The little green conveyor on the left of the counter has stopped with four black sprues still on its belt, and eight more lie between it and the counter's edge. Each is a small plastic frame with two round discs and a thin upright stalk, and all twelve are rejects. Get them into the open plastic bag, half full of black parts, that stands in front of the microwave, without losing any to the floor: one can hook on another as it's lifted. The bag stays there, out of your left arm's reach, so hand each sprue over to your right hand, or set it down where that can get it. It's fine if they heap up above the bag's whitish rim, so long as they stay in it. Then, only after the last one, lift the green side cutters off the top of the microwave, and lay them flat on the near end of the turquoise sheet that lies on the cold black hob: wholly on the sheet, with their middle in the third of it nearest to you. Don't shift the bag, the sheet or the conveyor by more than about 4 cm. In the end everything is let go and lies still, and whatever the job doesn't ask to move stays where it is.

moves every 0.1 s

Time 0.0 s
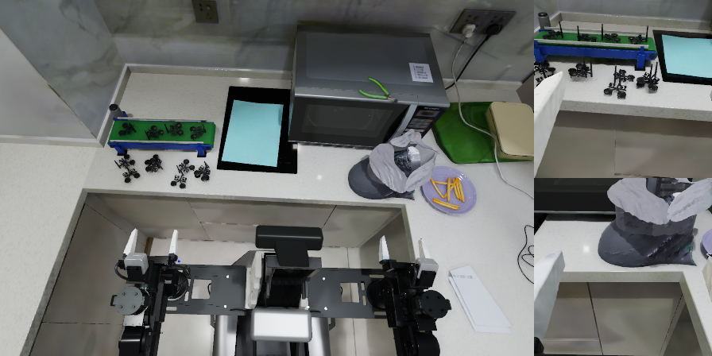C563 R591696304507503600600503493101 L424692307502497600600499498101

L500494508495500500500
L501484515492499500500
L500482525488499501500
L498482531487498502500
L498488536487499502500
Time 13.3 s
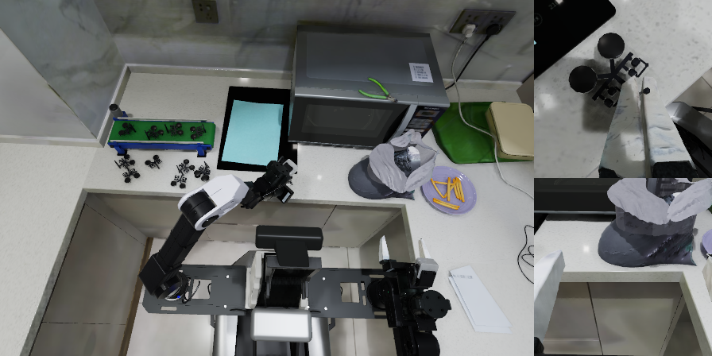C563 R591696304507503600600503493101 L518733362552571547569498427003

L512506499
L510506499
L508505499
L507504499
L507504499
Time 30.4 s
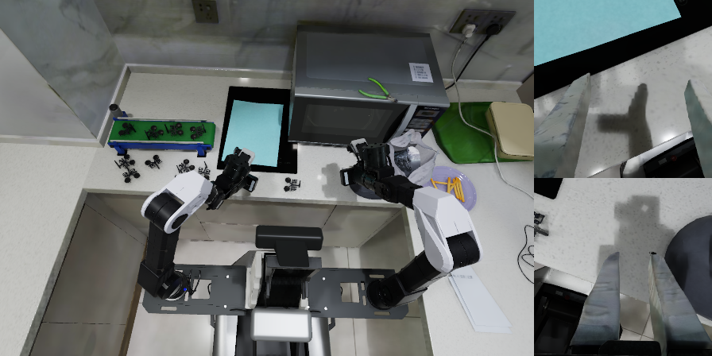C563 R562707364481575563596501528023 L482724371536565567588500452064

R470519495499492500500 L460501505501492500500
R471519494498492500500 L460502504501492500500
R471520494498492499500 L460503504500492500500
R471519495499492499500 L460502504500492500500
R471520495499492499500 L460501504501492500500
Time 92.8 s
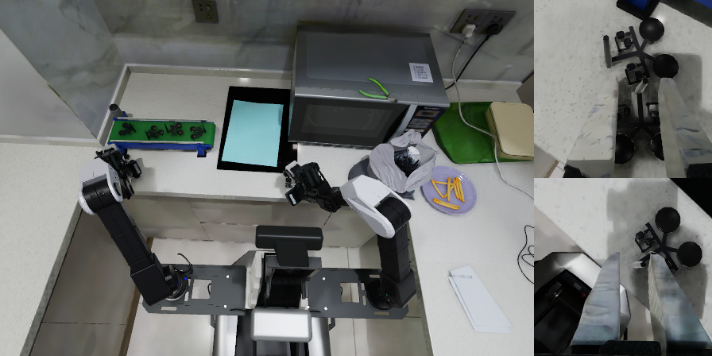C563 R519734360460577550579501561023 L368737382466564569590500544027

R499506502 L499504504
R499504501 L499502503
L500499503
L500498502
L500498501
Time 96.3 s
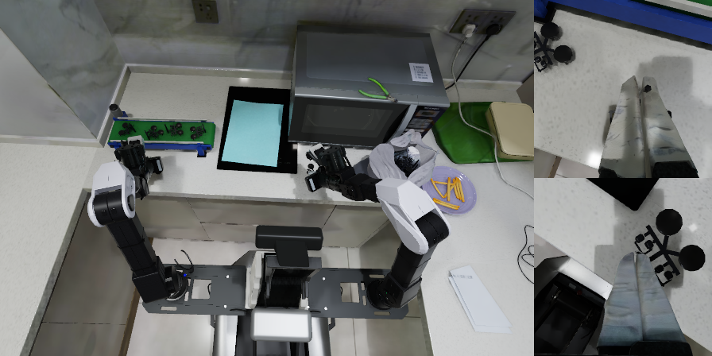C563 R536714363469577556588501548004 L396723381484564575598501520003

R524483506500507500497 L539502498500509499497
R524482507501507501497 L539502498500510499497
R523482507502507501497 L539502498500509500497
R524483506501508501497 L540502498500509500497
R523483506501507501497 L540502498500510499497
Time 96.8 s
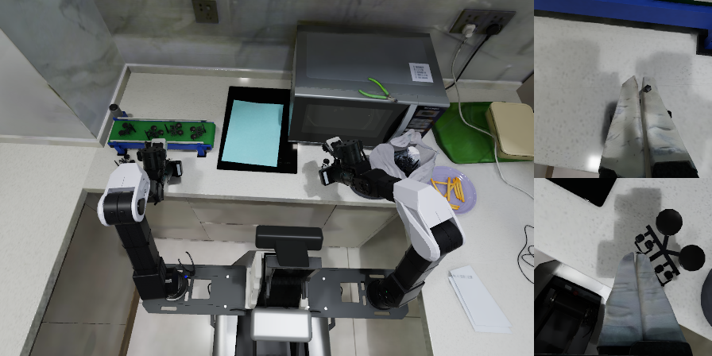C563 R547708365475577559592501538004 L415724380496564577600500504003

R524482507501507501497 L539502498500509499497
R524483507501507501497 L539502498500509500497
R524483507501507500497 L539502498500510500497
R523483506501507500497 L539502498500509500497
R523483506501507501497 L539502498500509500497
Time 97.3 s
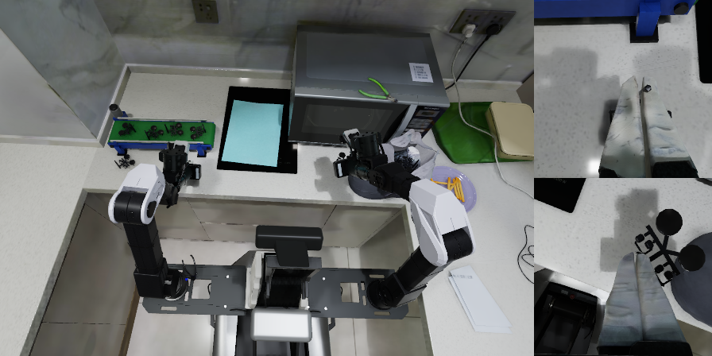C563 R558700368481577562596501528004 L433725379508564576599500489003

R524484506501507501497 L539501497500510499497
R525486507501507500497 L538502497500509499497
R526488507501507500497 L538502497500509500497
R526489506501507501497 L540502498500509500497
R527491506501507501497 L539503498500509500497
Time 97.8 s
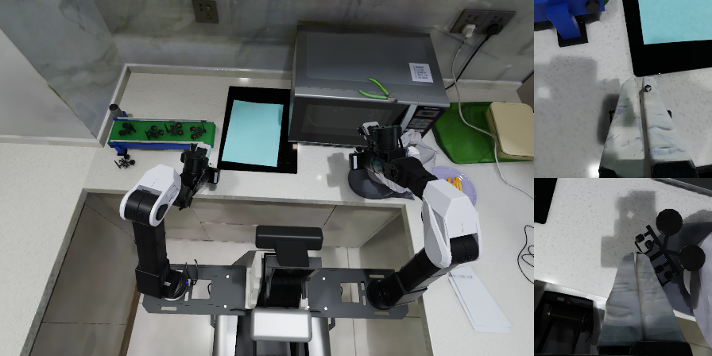C563 R569695370488576564598501518004 L449726377519564574597500476003

R527492506501507500497 L539503498500510500497
R528494506500507500497 L539502498500509499497
R528495506500507500497 L539502498500509499497
R528497507501507500497 L539503498500509500497
R528499506500507500497 L538503498500509500497
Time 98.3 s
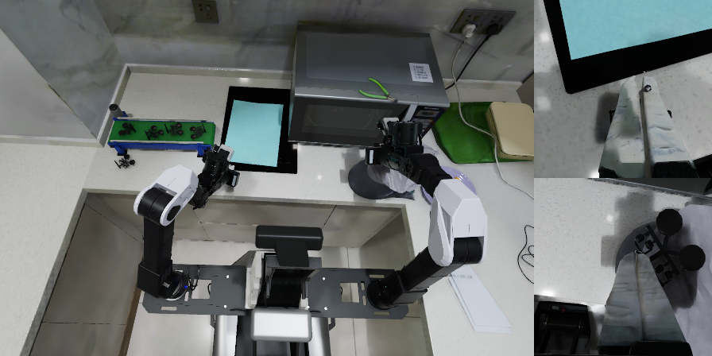C563 R583692372496575566600501505004 L469727376531564570591500459003

R528500506500507501497 L539502498500509500497
R528500507500507501497 L539502498500509500497
R528501506500507500497 L539503498500509500497
R528501506500506500497 L538503498500509500497
R528501506500506500497 L539503498499510499497
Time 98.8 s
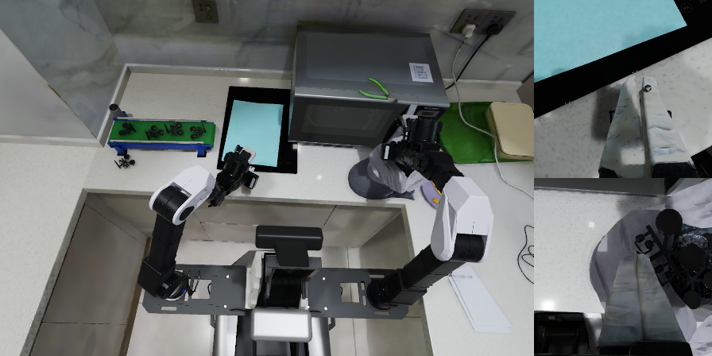C563 R596691374502575567600502495004 L487728375541564565584500446003

R528501507500507500497 L539502498500510499497
R528502506499507501497 L539502498500509500497
R528502506499507501497 L539503497500509500497
R528504506500507500497 L540502497500510500497
R528506506500506500497 L539503497500510500497
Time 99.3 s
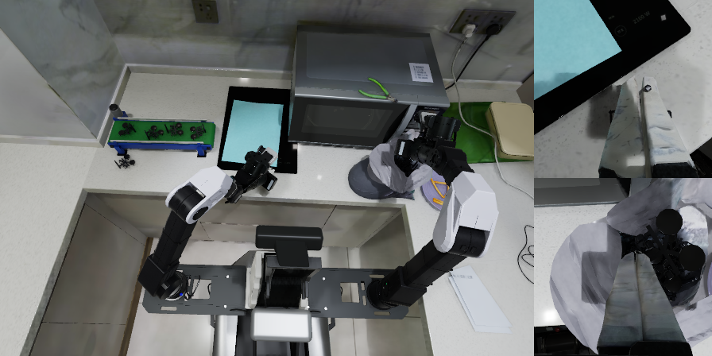C563 R609692376509575566599502484004 L505729374551564558575500434003

R523513505499505500497 L539504497500509500497
R518519505499504500497 L536506497500507500497
R510516503 L524505498500504500497
R504518500 L519507498500503500497
R502517500 L519509498500503500497
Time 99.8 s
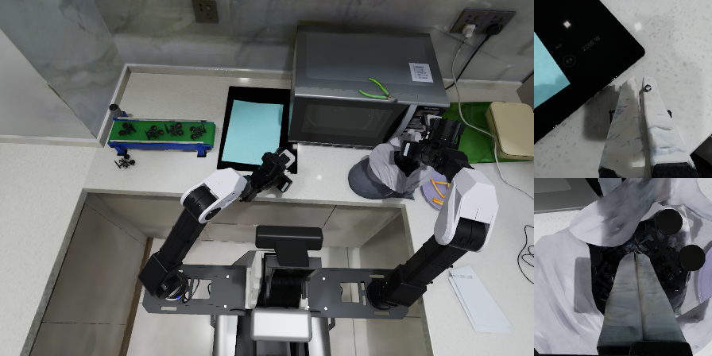C563 R615697378512574566598502480004 L518731373556563553569500428003

R501517499 L518509498
R501515499 L516508497
R500512500 L512507499499501500497
R500510500 L510506499
R500509500 L508506499
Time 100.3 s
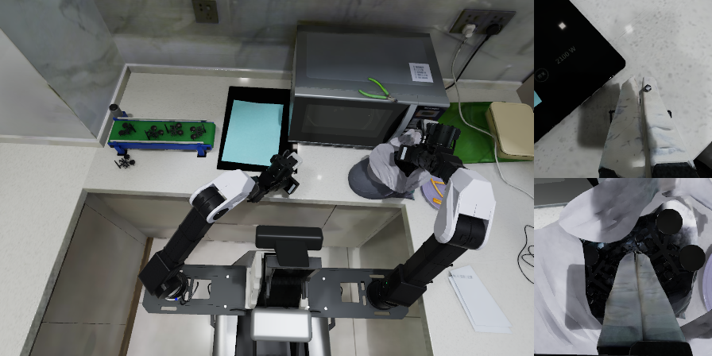C563 R615702378512574566598502480004 L524734372557564552567500426003

R500509500 L508505498
R500508500 L507505499
R500509499 L507505499
R500509499 L506504498
R500506500 L504502498
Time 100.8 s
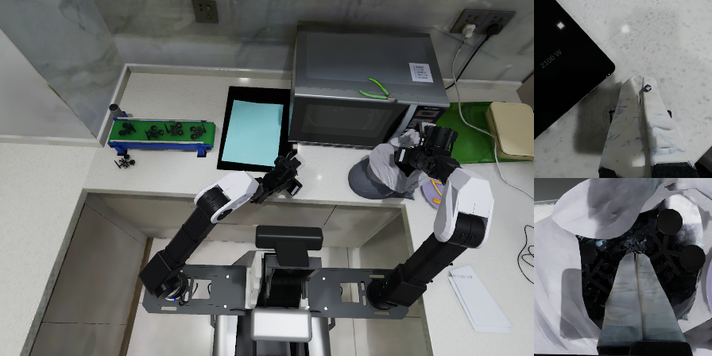C563 R615705378512575566598502480004 L527736372557564551567500426003

R500502500 L502501499
hold
hold
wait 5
R500499500500501500521 L500499500500500499540
R500498500500501500521 L499498500500500499540
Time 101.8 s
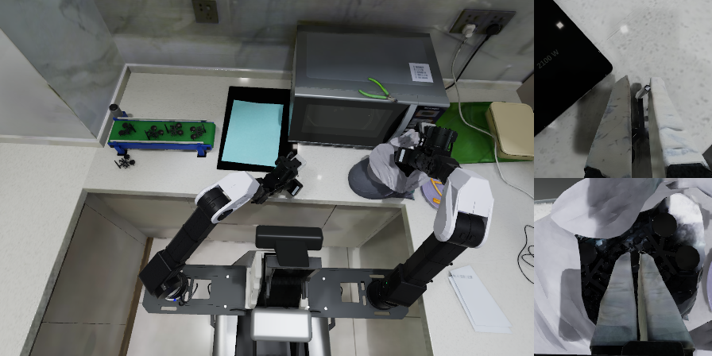C563 R615705378512575565598502480009 L527737372557564551567499426013

R500494499500500500514 L497489497500500500540
R500489499 L496481496500500500531
R499482499 L490470495501500499518
R499476498 L485467494501498499507
R493477497502498500500 L474477496500495500500
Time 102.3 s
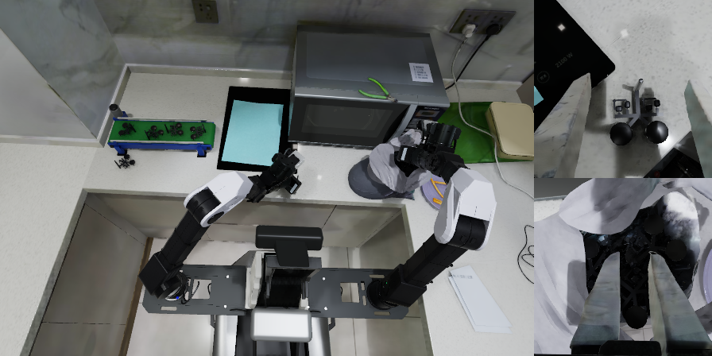C563 R614701377511576564598502480023 L524726369557563553568499427064

R487479496502497500500 L466486499500493500500
R482487495501496500500 L460496501500491501500
R478493496501495499500 L459500501500491501500
R477498495501494499500 L460501500499491500500
R476500495500494500500 L460500501500491500500
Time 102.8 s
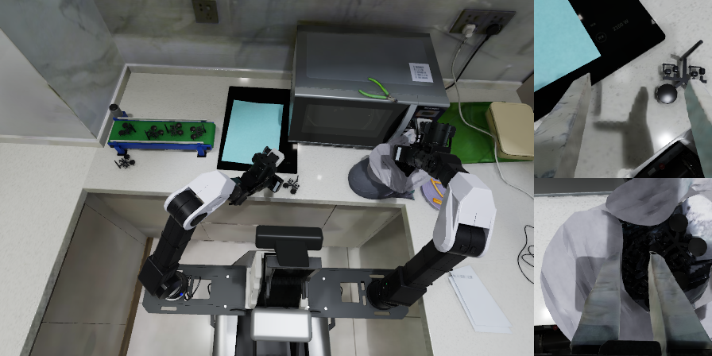C563 R607697375507575565599502486023 L508724370550564559577499436064

R477500495500495500500 L460499501500491500500
R477500495501495500500 L460500501500491500500
R476501495501494500500 L459500501500490500500
R477500494500494500500 L460500501500490500500
R477500495500495500500 L460500501500491500500
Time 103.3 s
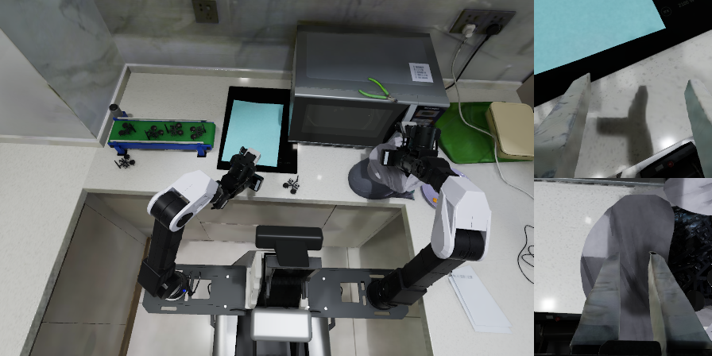C563 R597698373501575566600502496023 L489724371540564566586500449064

R477500495501495499500 L460500501500491500500
R477501495501494499500 L459500501500491500500
R476501495500494500500 L460500501500491500500
R477502495500495500500 L460500501500490500500
R477503495500495500500 L460500500500490500500
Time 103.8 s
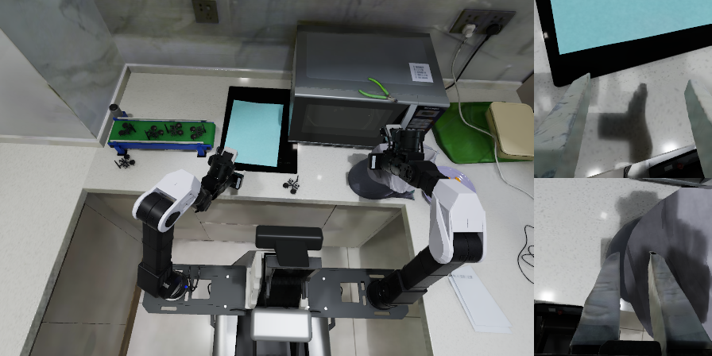C563 R585700371495576565600502505023 L469725373528564572593500464064

R477504494500494500500 L460500500500491500500
R478504495500494500500 L460500500500491500500
R478505495500495500500 L460500500500491500500
R478506495501495500500 L460500500500491500500
R478507495500494500500 L460500500500491500500
